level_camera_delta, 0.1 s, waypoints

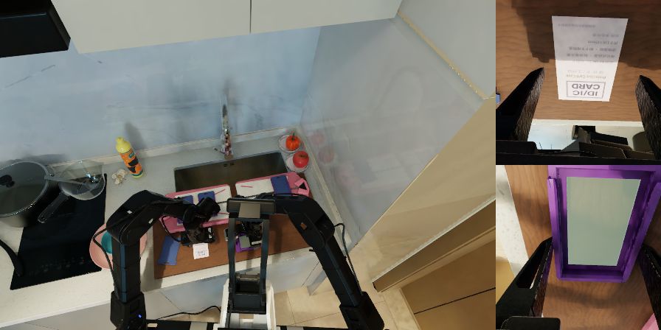R 35 1034 394, -1 100 1, -20 -1 98, 66. L -162 1029 369, 1 100 0, 98 -1 18, 71. Camera 1071, 1 82 57, 100 -1 0

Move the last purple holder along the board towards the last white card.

R502506500499501499520 L498516500499500500499
